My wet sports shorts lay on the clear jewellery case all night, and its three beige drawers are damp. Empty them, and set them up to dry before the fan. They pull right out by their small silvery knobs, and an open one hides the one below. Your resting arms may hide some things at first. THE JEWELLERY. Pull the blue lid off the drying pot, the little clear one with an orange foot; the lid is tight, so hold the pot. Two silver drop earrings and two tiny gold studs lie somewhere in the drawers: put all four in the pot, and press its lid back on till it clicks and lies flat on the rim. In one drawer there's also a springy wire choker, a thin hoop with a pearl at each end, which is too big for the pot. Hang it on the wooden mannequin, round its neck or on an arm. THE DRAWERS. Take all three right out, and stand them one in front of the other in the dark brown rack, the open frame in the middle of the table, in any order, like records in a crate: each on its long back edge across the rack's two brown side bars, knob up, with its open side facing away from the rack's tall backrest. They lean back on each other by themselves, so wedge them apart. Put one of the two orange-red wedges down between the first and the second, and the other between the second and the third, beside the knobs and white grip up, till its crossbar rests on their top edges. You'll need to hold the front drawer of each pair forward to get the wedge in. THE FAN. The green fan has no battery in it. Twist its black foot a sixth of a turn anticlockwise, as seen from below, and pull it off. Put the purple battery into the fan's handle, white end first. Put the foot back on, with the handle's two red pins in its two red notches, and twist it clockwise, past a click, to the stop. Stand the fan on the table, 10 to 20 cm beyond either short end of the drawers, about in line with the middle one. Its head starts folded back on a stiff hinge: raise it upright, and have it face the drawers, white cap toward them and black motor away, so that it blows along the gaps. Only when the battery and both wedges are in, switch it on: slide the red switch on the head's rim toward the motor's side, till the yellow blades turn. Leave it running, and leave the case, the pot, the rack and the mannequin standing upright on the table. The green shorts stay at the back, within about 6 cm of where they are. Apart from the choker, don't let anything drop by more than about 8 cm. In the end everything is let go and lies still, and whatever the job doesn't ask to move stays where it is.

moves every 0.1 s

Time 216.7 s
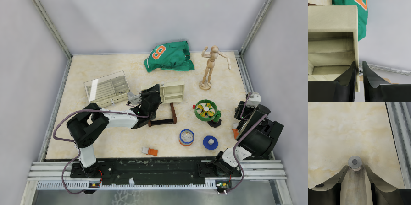C560 R610730374512545589599501486021 L497698390498521598496402521023

R501497504501501500475 L502507499498502501530
R500499502500501500483 L501507499498502502500
R500500500500501501483 L500509499498501503500
R500500500500500500483 L499508499498501503500
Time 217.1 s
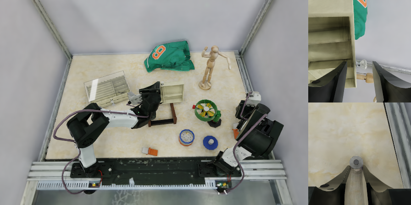C560 R610729375512545589599501486018 L498698390500521598495402521039

L498508499498500503500
L498505500499500503500
L498503500
L498503500
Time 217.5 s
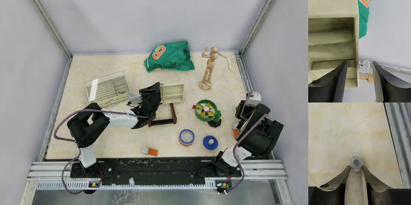C560 R610729375512545589599501486018 L498699390500522598496402522039

L498503500
L498502500
L499502500
hold
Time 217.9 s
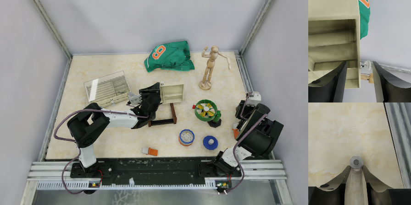C560 R610729375512545589599501486017 L498700390500522598497403522039

hold
hold
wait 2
R500500500500500500514
R500500500500500500511
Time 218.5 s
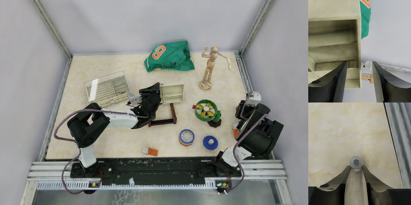C560 R610729375512545589599501486023 L498700390500522597498403522039

R500500500500500500510
hold
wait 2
R500500502
R501500504
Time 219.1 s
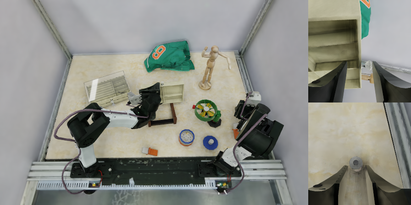C560 R610729375512544589599501486028 L498700390500522597498403522039

R501500505
R500501505
R500501503
hold
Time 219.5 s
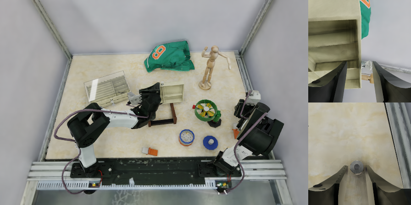C560 R610729376511544589599501487028 L498700390500522597498403522039

hold
hold
R501501500500501500472
R501501500500501500472
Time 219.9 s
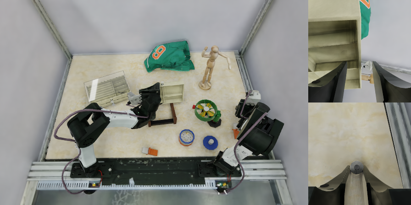C560 R610729376511544589599501487018 L498700390499522597498403522039

R501500500500501500483
R501501499499501500483
R500501499499501500483
hold
hold
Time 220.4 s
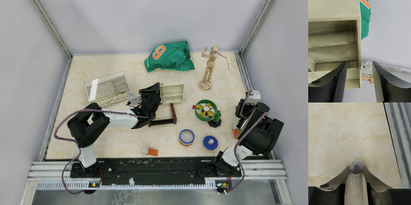C560 R610729376512544589599501486018 L498700390499522597498403522039

hold
hold
R500490499 L501498495
R499479499 L501497489
R497473496497500503490 L499495485500499500500
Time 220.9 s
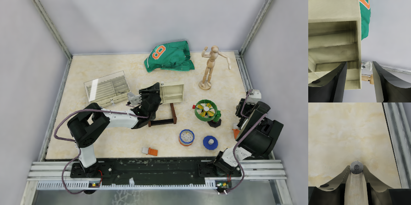C560 R611727376513545588599500485018 L498700390498522597498403522039

R494470494496500505490 L498494481500498499500
R485474497495505518490 L498490478
R476481499494510531490 L497484477501498497500
R468484503493513539490 L498481472501499498500
